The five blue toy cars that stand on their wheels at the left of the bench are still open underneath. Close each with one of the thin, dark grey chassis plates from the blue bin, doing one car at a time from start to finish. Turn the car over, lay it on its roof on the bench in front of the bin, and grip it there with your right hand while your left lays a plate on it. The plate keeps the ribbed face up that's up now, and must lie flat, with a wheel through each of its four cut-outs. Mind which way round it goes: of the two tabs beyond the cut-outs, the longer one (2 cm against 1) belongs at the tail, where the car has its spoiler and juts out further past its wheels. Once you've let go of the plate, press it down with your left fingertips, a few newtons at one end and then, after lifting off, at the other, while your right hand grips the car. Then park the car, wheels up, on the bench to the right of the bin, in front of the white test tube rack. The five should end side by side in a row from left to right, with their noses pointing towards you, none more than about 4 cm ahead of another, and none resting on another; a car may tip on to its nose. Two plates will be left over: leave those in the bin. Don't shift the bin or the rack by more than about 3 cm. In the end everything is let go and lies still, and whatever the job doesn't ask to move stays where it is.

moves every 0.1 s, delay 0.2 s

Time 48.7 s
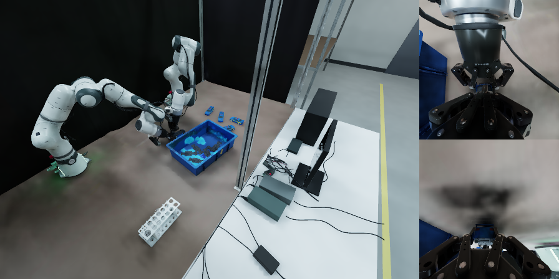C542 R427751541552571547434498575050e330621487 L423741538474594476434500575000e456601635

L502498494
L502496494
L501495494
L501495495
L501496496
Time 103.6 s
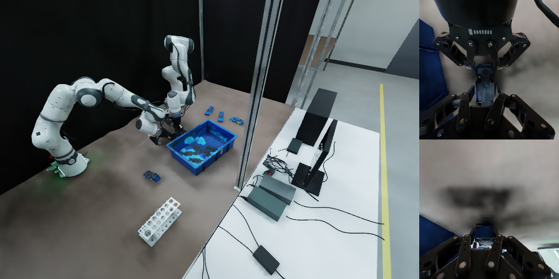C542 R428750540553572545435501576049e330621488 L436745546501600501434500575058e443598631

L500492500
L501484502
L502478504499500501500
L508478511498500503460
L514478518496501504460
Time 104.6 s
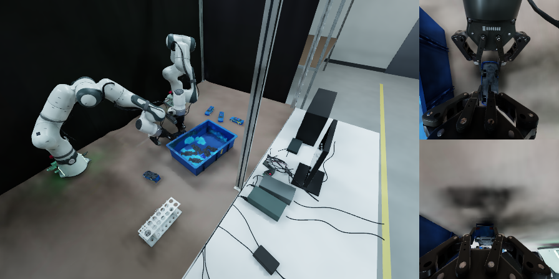C542 R428750540553572545435501576049e330621488 L441742546492600495434499575012e446596635

L503499519
L499499514
L499500511
L500499510
L500498509
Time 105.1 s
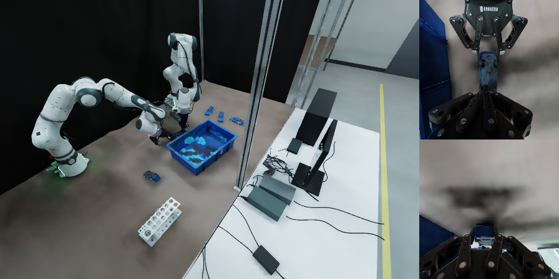C542 R428750540553572545435501576049e330621488 L445743551489599492434499575000e448595639

L501497508
L501497508
L501497508
L501497508
L502496507
L503495505
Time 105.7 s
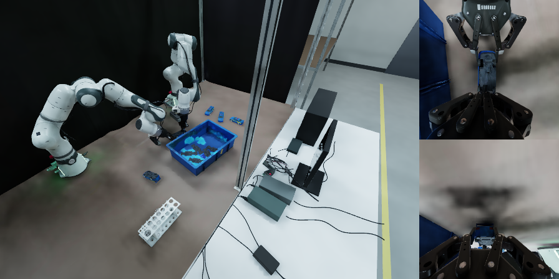C542 R428750540553572545435501576049e330621488 L444744552488599491434499575000e448595639

L503495503
L502495502
L500497501
hold
L498501500
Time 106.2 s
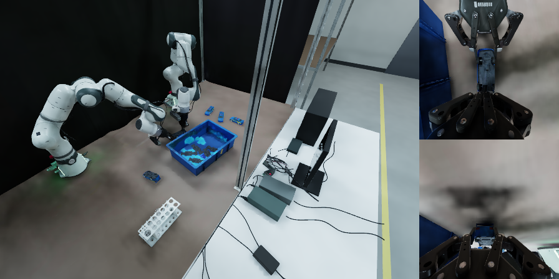C542 R428750540553572545435501576049e330621488 L445743554491599491435501576000e446594640

L497502499
L498502499
L498502499
L499502499
L499502499
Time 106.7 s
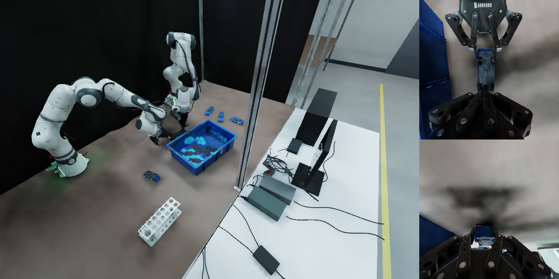C542 R428750540553572545435501576049e330621488 L445742554491599491435500576000e446594640

L499502499
L499502499
L499502499
L499502499
L499502499
L499501499
L499501498
L499503498
L499504498
L499507498
L500510497
L501510497
L502509495
L502506494
L502505495
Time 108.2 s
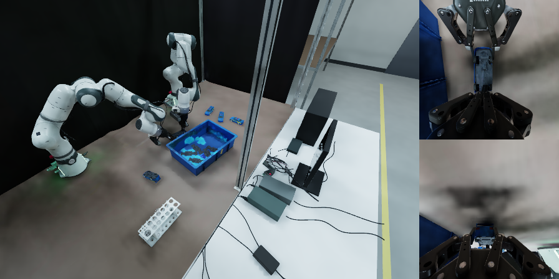C542 R428750540553572545435501576049e330621488 L444744555489599493435498576000e446594639

L501505495
L501505495
L501505496
L501505496
L501505496
L501505496
L501505496
L501505496
L501505496
L501505496
L501505496
L501505496
L501505496
L501505496
L501505496
L501498496
L501491496
L496484491497500501500
L491478488496500503500
R502500496 L479480478493500506500
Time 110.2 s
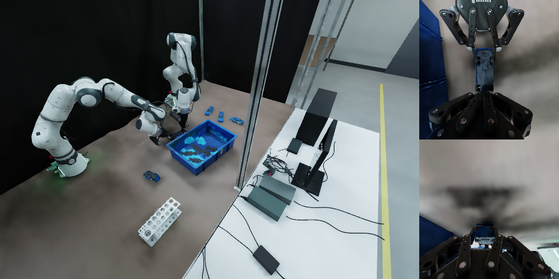C542 R428750541553572546435500576049e330621488 L444744554489599492435499576000e446595639

R503500494 L469485470491500509500
R503500494 L461490463490500511500
R503500494 L455495458488500513500
R503500495 L463501463490499512500
R502500496 L472505469492499511500
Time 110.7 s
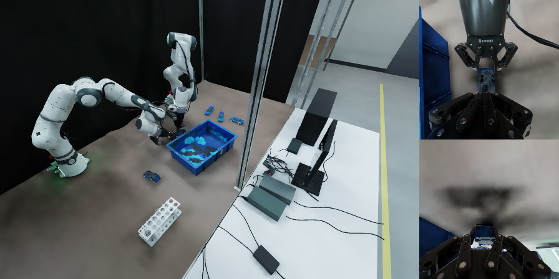C542 R428750541553571546434500576049e330621488 L434739545481597484435500576000e447595638

R501500498 L485508480495499507500
L493508486496499505500
L497505491497500502500
L500502493
L502499494
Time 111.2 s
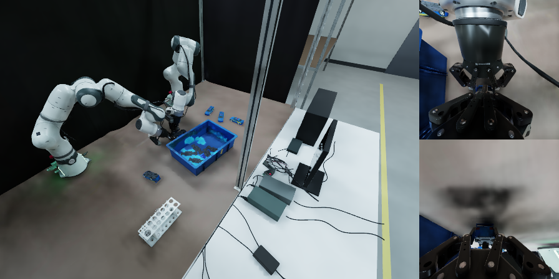C542 R428750540553572545435500576049e330621488 L425742537472593478435498576000e454601633

L502497494
L502497494
L502497495
L502498496
L501498498
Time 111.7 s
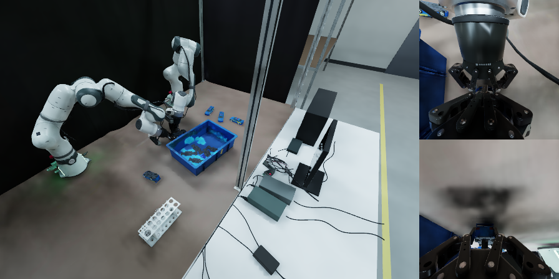C542 R428750540553572545435500576049e330621488 L424743536471593477435499576000e455602632

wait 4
L500501501
L500502501
L500506501
L500509501
L500509501
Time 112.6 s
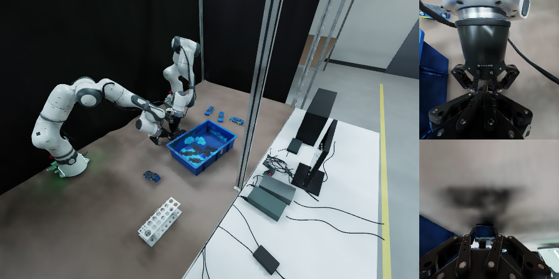C542 R428750540553572545435501576049e330621488 L425742535472593476435500576000e455602632

L499509500
L498507500
L498505500
L499505500
L499505500
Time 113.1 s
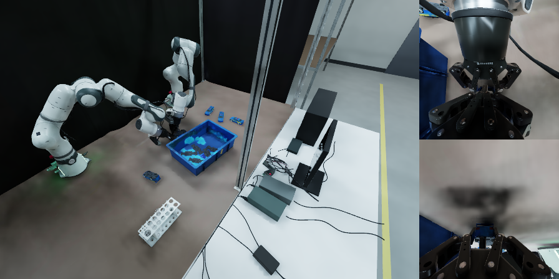C542 R428750540553572545435501576049e330621488 L425744536473593476435501576000e455603631

L499505500
L499505500
L499505500
L499505501
L499504501
L499504501
L499504501
L499504501
L499504501
L499504501
L499504501
L499504501
L499504501
L499504501
L499504501
L499504501
L499504501
L499504501
L499504501
L499504501
L499504501
L501499502
L502494504
L507479509501499500500
L512464514501497500500
L518452523503492499500
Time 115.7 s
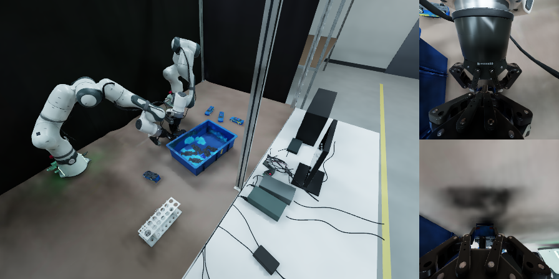C542 R428750540553572545435501576049e330621488 L425744535472593475434500575000e455602632

R500502495 L525446534505488496500
R498504495 L534456545507482493500
R498504495 L538472559510478490500
R495496491 L540490568513475489540
R493488487 L539499567514476489540
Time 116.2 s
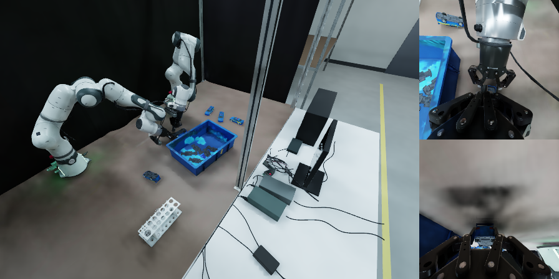C542 R429750541553571546435500576049e330621488 L430729537470591471425497567000e453595644

R494486488 L534506559513480489540
R486464479 L538510559514479488540
R478443470 L542512561515477488540e380497500
R466425454500498500490 L545507561514474488540
R458412441500496500490 L547501559513473489527
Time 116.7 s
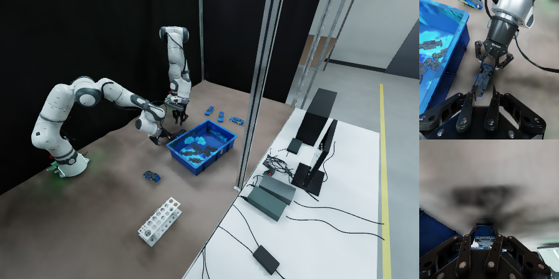C542 R428748538553572545434501575049e328618485 L439727554479594474410492543044e429586652

R454422428499490500490 L545498558513471490515
R451437421498484500490 L543497559513469492500
R453462417497476501490 L541497559512470493500
R456482415496470502490 L540497560512472494500
R462493414495466502490 L539497561511478495500
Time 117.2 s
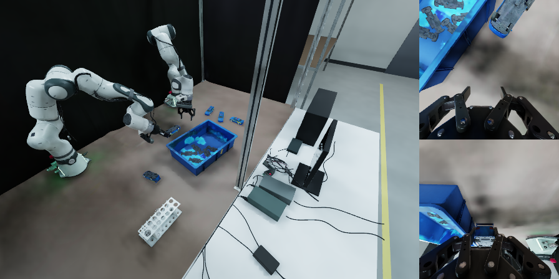C542 R420723516548573549425505566049e314599469 L453728572492598484401494513078e406587653

R470497414495465502490 L539498562511483495500
R476497415495464501490 L540498563511491495500
R481496418495463499490 L541498564511498495500
R487497420495462497490 L541498565510506495500e485505499
R492502421495461497490 L540498566508511496500e491503500
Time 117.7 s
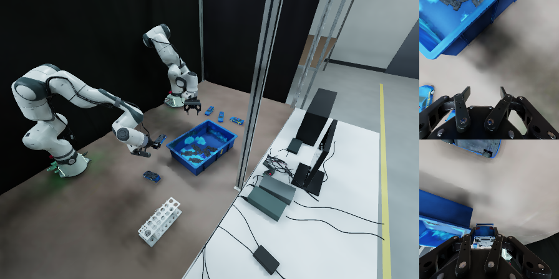C542 R406722482519579559403505525049e306593455 L465728588497600492400496493078e397589654

R496512420495461497490 L538499566506513497500
R498520419495460498490 L536499565505514498500
R499526418495460498490 L536499564505515497500
R500528418495459498490 L535499562504515497500
R504528424495459499490 L535499561504515497500
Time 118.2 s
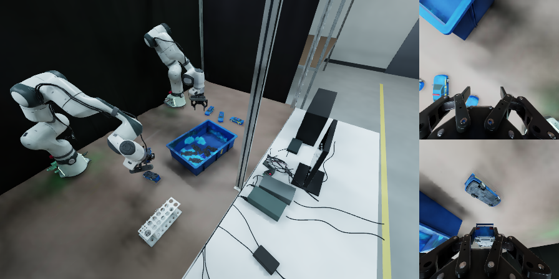C542 R399723453493583555402505479049e311596446 L478728605498600496400498507078e399588654

R507527430495460499490 L534500560504515498500
R513525445496464499490 L532503559503515499500
R517525457497467499490 L531506556503515500500
R518524473498474499490 L526519549502513500500
R517524483499480499490 L521531542502511501500
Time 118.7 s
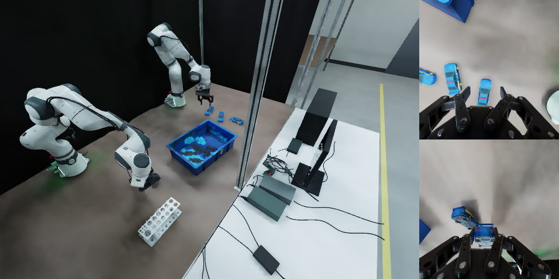C542 R396735422468588535427500431049e325609438 L493726626501600498405501530078e405586655

R514523492500487499490 L513536531501508502500
R512521498501492499490 L506535522501506503500
R510517499501494499490 L501525513500503503500
R510514499501496498490 L499515507
R510509499501496497490 L499506504
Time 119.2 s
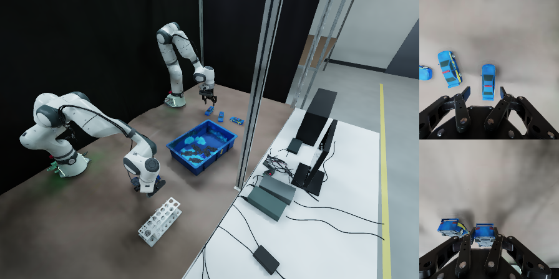C542 R398744416461588526441498419049e332617437 L500735638501600499409501542078e421584657

R510505500501497497490 L500500505
R509502500501497497490 L500499506
R509500500501497497490 L500499507
R509500500501497497490 L499499507
R509500500501497497490 L499499506
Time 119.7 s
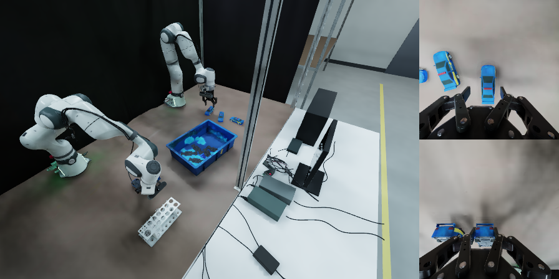C542 R398748416460588526442498419049e334619437 L500738638500600498410501543078e427584659

R509499501501497498517 L499498505
R508500501501498498517 L499498504
R506500501501499499517 L499498503
R503501501501499499514 L498498502
R501501501 L498498502
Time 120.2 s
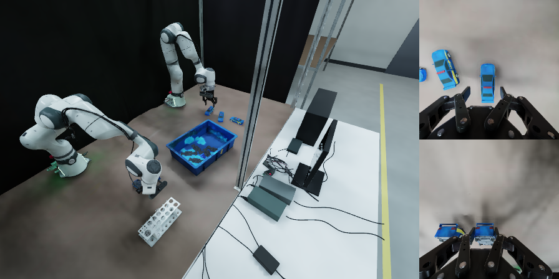C542 R400747416462589525444499417058e334619437 L500738639500600499410500543078e427584658

R500501502 L498498502
L499498502
L499499502
hold
hold
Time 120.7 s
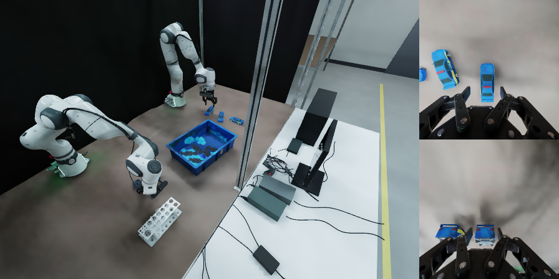C542 R401748416462589525444500417066e334620437 L500738639499600499410500543078e426584658

hold
hold
hold
hold
hold
hold
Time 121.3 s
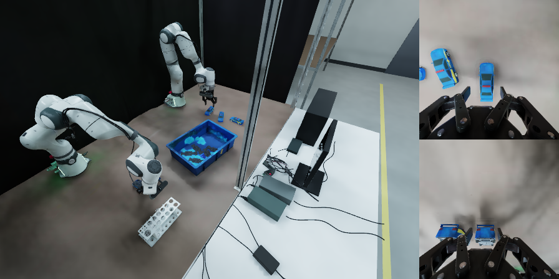C542 R401748416462589526444500417066e334620437 L500737640500600500409500542078e426584658

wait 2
R500498500 L500503499
R500496500 L500506499
R500491500 L499516499
R499485500 L499525499
R498479500 L500533497
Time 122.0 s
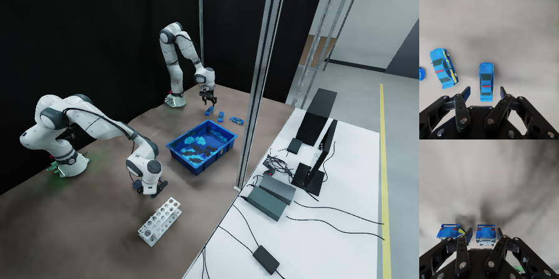C542 R401748416462589526444500417066e334620437 L500738640500600501410499543078e427584658

R497473500 L499539492495499502500
R495466501 L500539487492498503500
R495462500 L500538483490497504500
R494460501 L501531483490497504500
R494459501 L502524483492498504500
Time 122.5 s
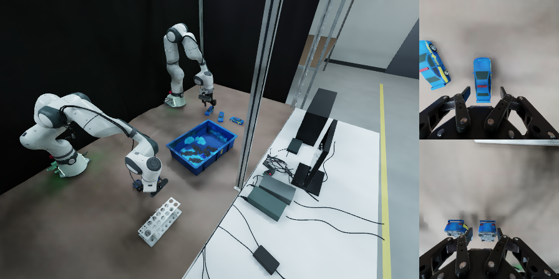C542 R402742416463589526444501417066e332617437 L499746644504600508410500544078e438585664

R496460506499499499500 L503517484494499503500
R497460510499497497500 L503511485495499502500
R499460519500495494500 L503507487496500502500
R499460527501493492500 L503506489496500502500
R500461534502491489500 L502507491496499502500
